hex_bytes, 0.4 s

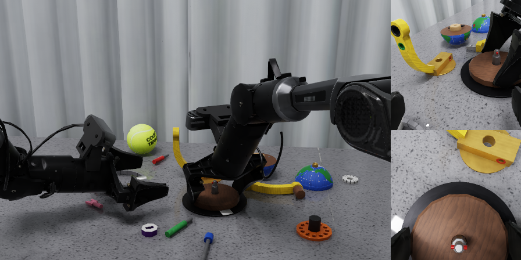R 34 370 759, -24 86 45, 90 3 43, 85. L -85 342 763, 85 22 48, 46 14 -88, 99. Camera 391, 0 32 95, 100 0 0

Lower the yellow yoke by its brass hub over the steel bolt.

7C27F57DF8008008008BC800800800800800800000
